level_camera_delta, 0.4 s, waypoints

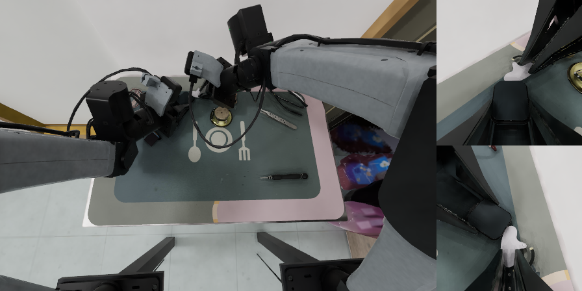R -24 430 279, -65 74 17, 14 -11 98, 13. L -83 441 255, 58 45 68, 76 0 -65, 37. Camera 453, 3 95 30, 100 -4 0

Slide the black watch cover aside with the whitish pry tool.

R489496494501497501495 L499501501500498500495
